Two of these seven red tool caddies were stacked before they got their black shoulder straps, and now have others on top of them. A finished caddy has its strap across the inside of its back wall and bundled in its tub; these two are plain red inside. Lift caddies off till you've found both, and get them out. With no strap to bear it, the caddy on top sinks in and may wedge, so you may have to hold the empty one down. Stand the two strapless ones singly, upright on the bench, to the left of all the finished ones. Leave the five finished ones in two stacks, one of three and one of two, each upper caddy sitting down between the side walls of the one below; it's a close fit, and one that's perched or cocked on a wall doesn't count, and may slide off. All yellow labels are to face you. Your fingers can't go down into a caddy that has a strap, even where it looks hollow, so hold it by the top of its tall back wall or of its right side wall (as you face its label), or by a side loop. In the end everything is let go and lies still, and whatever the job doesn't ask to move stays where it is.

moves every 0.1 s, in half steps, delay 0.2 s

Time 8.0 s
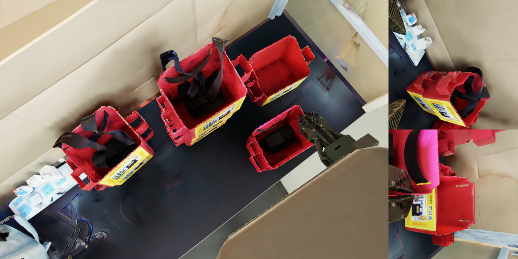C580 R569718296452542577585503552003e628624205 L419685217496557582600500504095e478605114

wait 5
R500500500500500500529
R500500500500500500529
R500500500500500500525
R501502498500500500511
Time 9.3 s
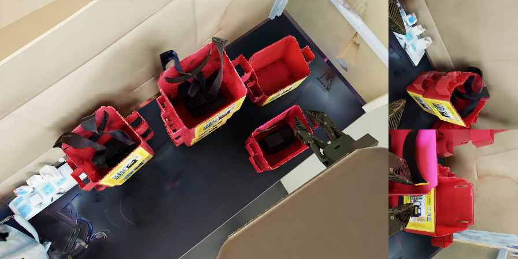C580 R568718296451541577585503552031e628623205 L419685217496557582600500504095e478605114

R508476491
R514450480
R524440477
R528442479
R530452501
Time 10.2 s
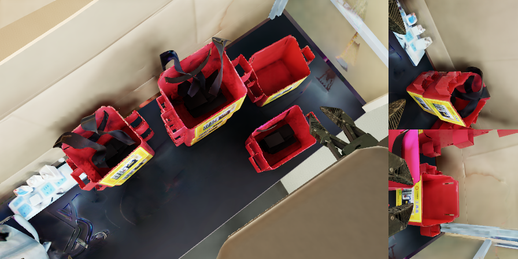C580 R575704297452542577586504551031e635613204 L419685217496557582600500504095e478605114

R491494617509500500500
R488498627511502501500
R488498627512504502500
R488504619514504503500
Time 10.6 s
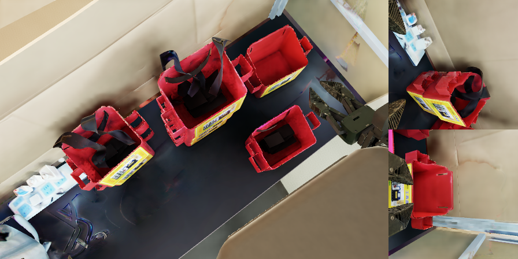C580 R574704317453539579586502551031e636619213 L419685217496557582600500504095e478605114

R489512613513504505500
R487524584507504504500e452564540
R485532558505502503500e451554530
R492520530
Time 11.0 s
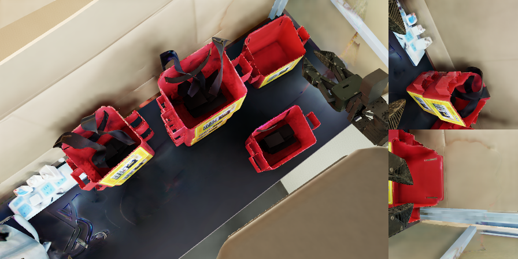C580 R572707337453532582587500549031e630631223 L419685217496557582600500504095e478605114

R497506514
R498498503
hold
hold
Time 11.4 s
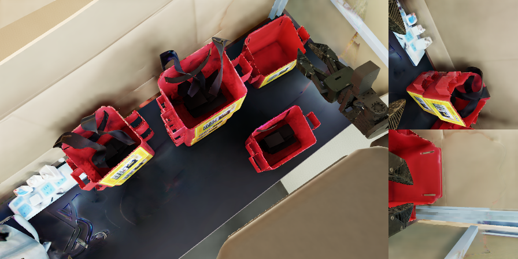C580 R571709341454531583588500548031e626636226 L419685217496557582600500504095e478605114

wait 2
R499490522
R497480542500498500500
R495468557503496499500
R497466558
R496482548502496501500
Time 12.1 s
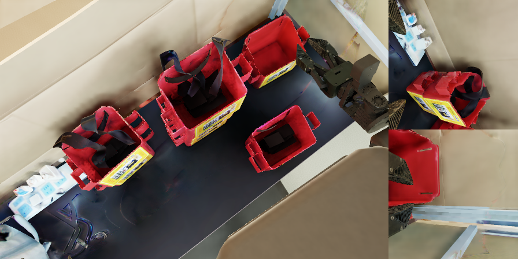C580 R570707346453532582587500550031e626636229 L419685217496557582600500504095e478605114

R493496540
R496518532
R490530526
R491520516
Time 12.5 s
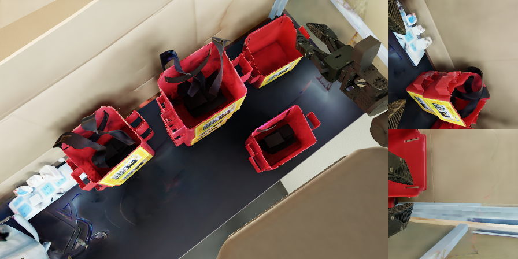C580 R569707354451531582586500551031e626638235 L419685217496557582600500504095e478605114

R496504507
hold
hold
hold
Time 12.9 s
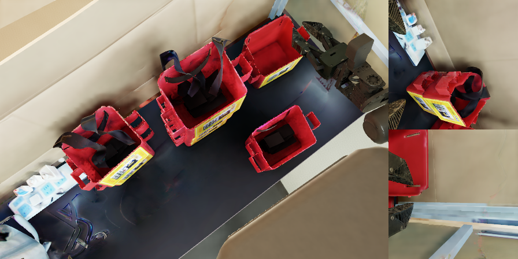C580 R568709356451531582586500551031e622641238 L419685217496557582600500504095e478605114

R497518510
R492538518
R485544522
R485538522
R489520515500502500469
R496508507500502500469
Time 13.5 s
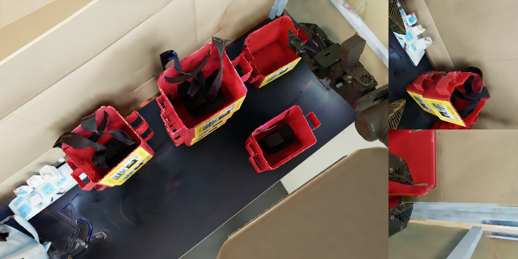C580 R567717359451531582586500551031e618644241 L419685217496557582600500504095e478605114

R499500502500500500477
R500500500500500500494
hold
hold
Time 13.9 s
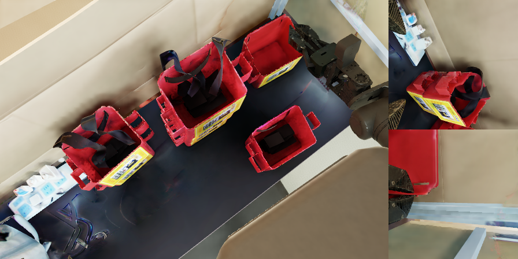C580 R566718360452530582586500551004e616645242 L419685217496557582600500504095e478605114

hold
R501488498499500502497
R501474498497500505497
R504460498
R506450501501500503497
R504442500
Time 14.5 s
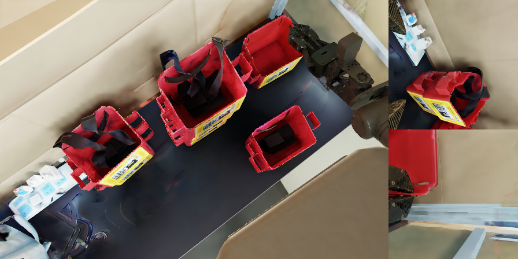C580 R566715359451532581586503551003e619643241 L419685217496557582600500504095e478605114

R505434498
R503454499
R504480500e502498488
R503496502e495504493
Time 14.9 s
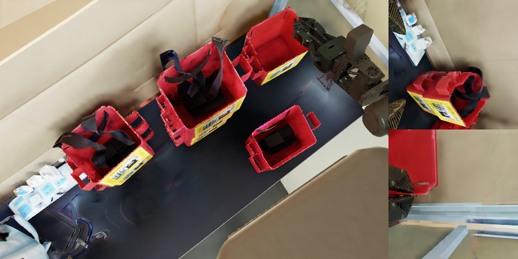C580 R566705359451531581586503551003e624640238 L419685217496557582600500504095e478605114

R502492504
R501490503
R500490504
R501494503
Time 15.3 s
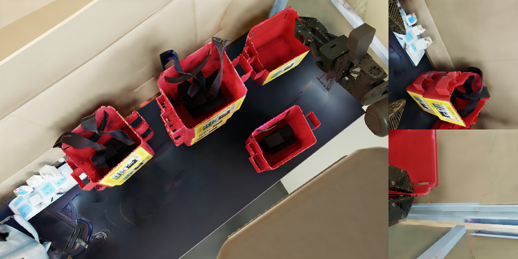C580 R566705359451531581586503551003e624639237 L419685217496557582600500504095e478605114

R501496503
hold
hold
hold
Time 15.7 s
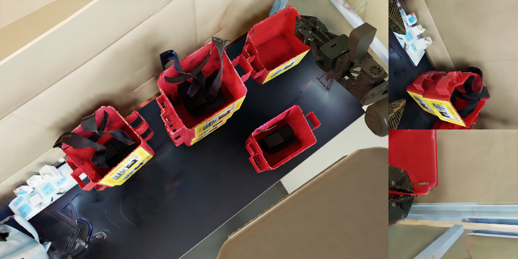C580 R567704359451531582586503551003e626638236 L419685217496557582600500504095e478605114

hold
R502476485500498500497
R502452471498496499498
R504428452498492499497
R505418438498490499498
R505414430498490496498
R504414424496490495497e548424440
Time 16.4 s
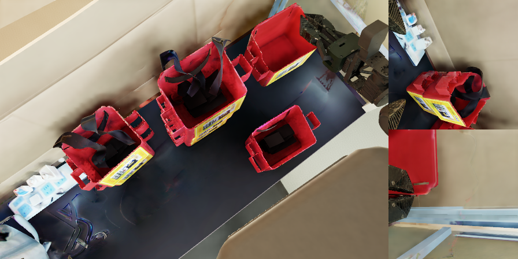C580 R567690352447531579584504554003e633630231 L419685217496557582600500504095e478605114

R497414420496488495498e538422437
R497414420496490495498
R492420417494488494498
R487424414492488493498
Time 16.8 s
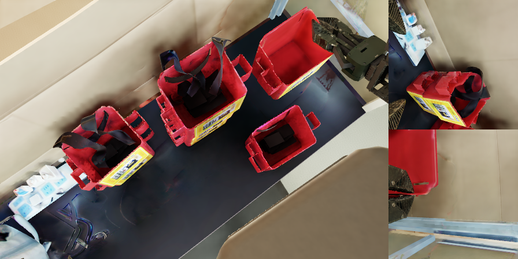C580 R566672338443533575580503560003e641615220 L419685217496557582600500504095e478605114

R476436408492486491498
R467442403490484490498
R457466406488484489498e501430462
R448484409489484487497e499448477
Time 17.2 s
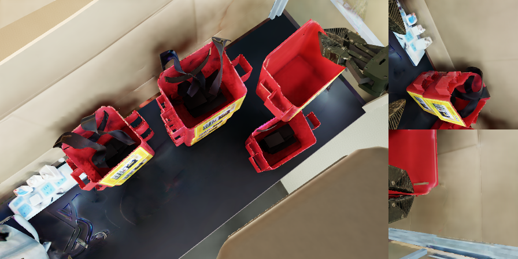C580 R561658321438540567574503567003e646599212 L419685217496557582600500504095e478605114

R436504413490484485498
R428518413492482486498
R417530411493480492497
R416536413496482495498
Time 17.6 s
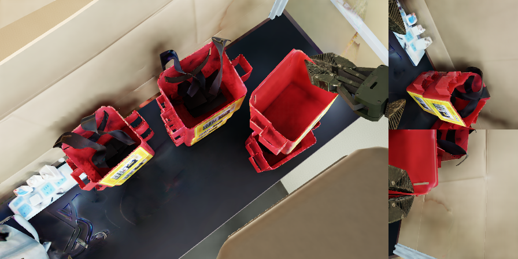C580 R549657304436550557566499575003e647591211 L419685217496557582600500504095e478605114

R417542419498484499498
R418544421501486503497
R424552427505488507497
R425554430507488511497
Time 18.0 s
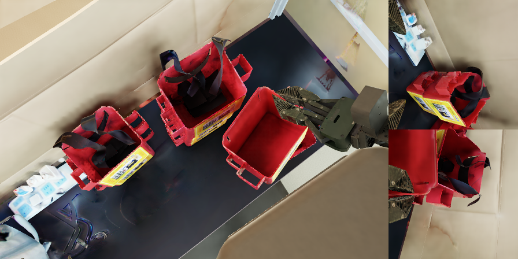C580 R534666289432552551558497581003e648597218 L419685217496557582600500504095e478605114

R426564433507490511498
R424566436510492515498
R418566442510496515498
R418570446508498514498
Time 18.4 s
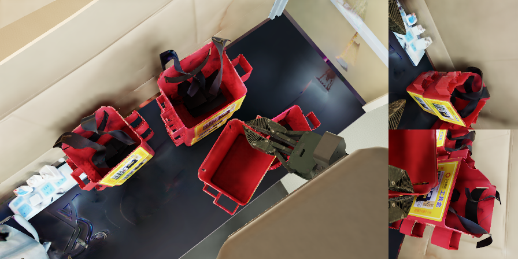C580 R520677276424542549553495585003e643611221 L419685217496557582600500504095e478605114

R409564458506504515498
R406564463504508514498e402584454
R398558472500514512498
R395558482495520509498
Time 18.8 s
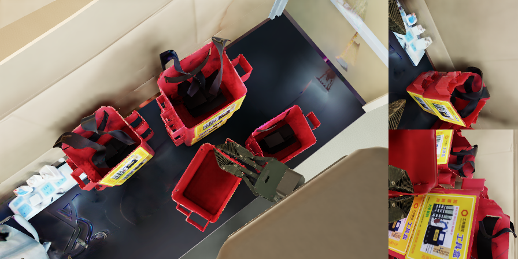C580 R504691267422533552554496584003e628628214 L419685217496557582600500504095e478605114

R400560489495520509498
R408564492495518509498e388566515
R434566495497512505498e418554536
R450558495500506504498
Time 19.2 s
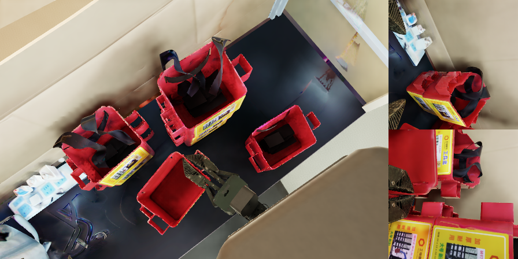C580 R487705264429532563567502575003e608640210 L419685217496557582600500504095e478605114

R473546499
R482538495e471522539
R489524499e486520545
R488516498
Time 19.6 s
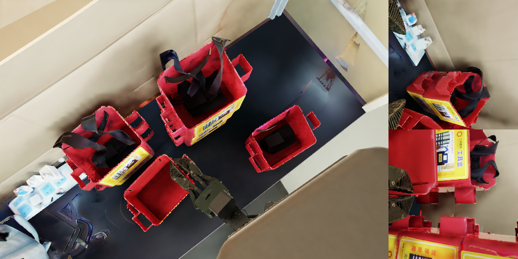C580 R482715264431531565570504572003e597647215 L419685217496557582600500504095e478605114

R492508498
R496504495
R496500495
R497500494
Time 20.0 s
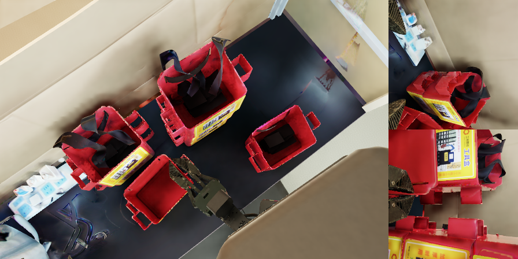C580 R481717265430530565569503573003e596649219 L419685217496557582600500504095e478605114

R497500494
R498500496
hold
hold
Re505508528
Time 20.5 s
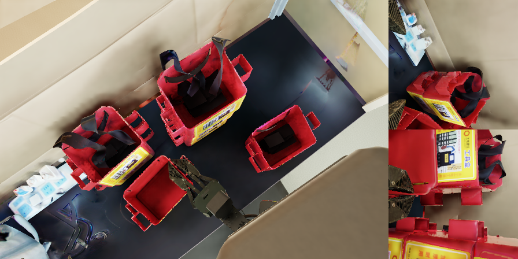C580 R480718264430531565569503573003e596650221 L419685217496557582600500504095e478605114

Re507514557
Re506516575
Re500514581
Re496512585
R506504501e490510591
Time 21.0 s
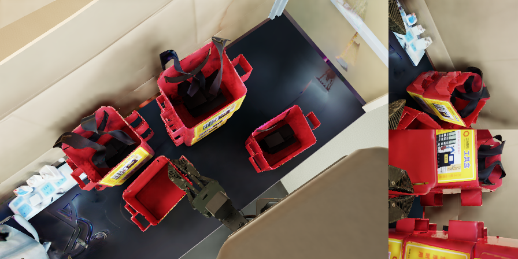C580 R480717264430530565569504573003e596651230 L419685217496557582600500504095e478605114

R510508503e482508596
R511510504e474504598
R513510505e466502596
R515510506e491500541
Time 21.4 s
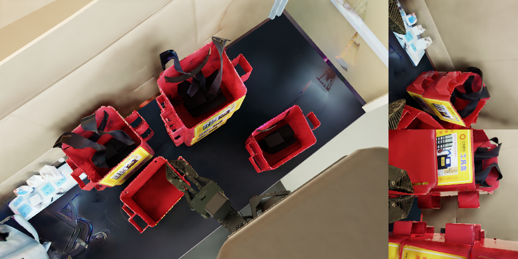C580 R479716263429530564568505573003e594653241 L419685217496557582600500504095e478605114

R514512508e486498540
R522516506496506495498e500500512
R504504500e486498533
R510506503e500500500
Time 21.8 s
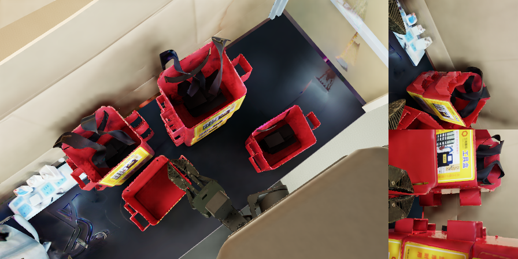C580 R479717264429530564567503574003e592653248 L419685217496557582600500504095e478605114

R498502495e487500518
R509506500e504500489
R496498495e490500513
R510504503e505500487
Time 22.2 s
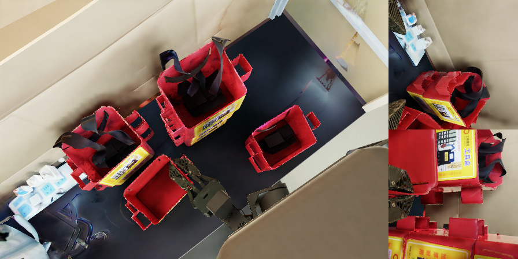C580 R479717264429530563567503574003e591653250 L419685217496557582600500504095e478605114

R495498497e491500511
R507504504e503500486
R497500498e490500513
R507504504e503500486
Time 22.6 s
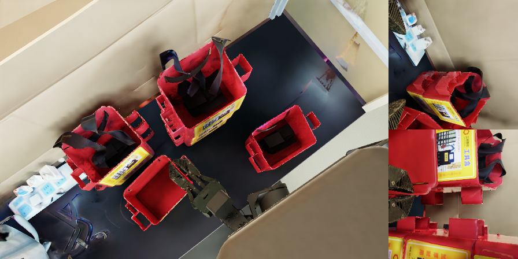C580 R480717264429530564567503574003e591653250 L419685217496557582600500504095e478605114

R495498497e491500511
R507504504e503500486
R495498497e491500511
R507502504e503500486
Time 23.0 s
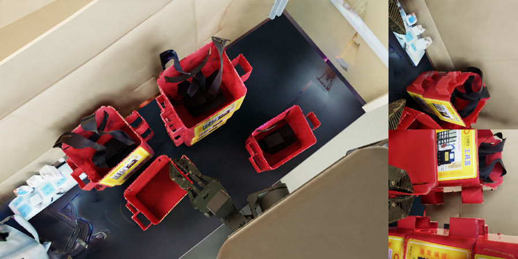C580 R480717263429530563567503574003e591653250 L419685217496557582600500504095e478605114

R495498497e491500511
R505504503e503500486
R495498497e491500511
R505502503e503500486
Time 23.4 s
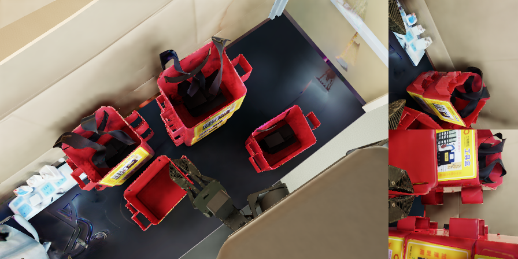C580 R480717264429530564567503574003e591653250 L419685217496557582600500504095e478605114

R495498497e491500511
R507504504e505500487
R495498497e491500511
R507502504e505500487
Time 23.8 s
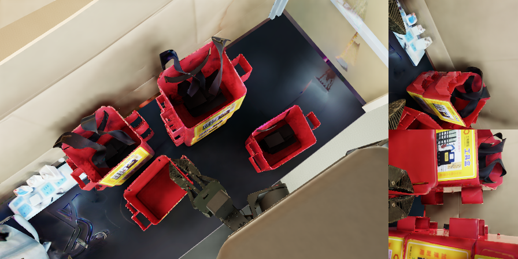C580 R480717263429530564567503574003e591653250 L419685217496557582600500504095e478605114

R495498497e491500511
R507504504e503500486
R497498498e491500511
R507502504e505500487
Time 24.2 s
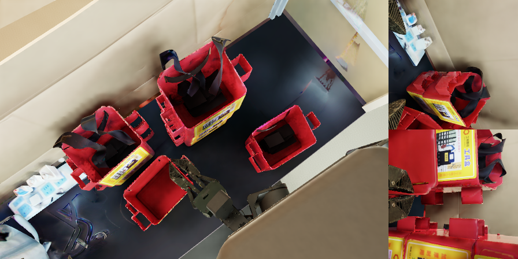C580 R480717263429530563567503574003e591653250 L419685217496557582600500504095e478605114

R495498497e491500511
R505502503e503500486
R495498497e490500510
R505502503e503500486
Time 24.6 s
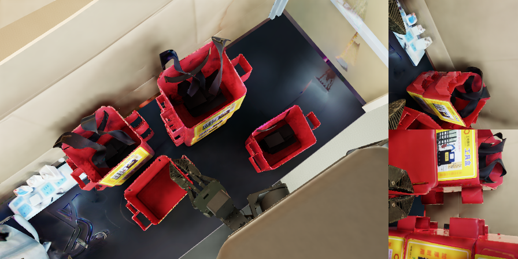C580 R480717264429530564567503574003e591653250 L419685217496557582600500504095e478605114

R495498497e490500510
R505502503e503500486
R495498497e491500511
R505502503e503500486
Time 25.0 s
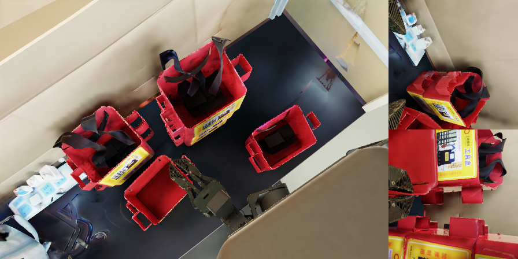C580 R480717263429530563567503574003e591653250 L419685217496557582600500504095e478605114

R495498497e491500511
R507504504e503500486
R494498499e491500511
R507504504e503500486
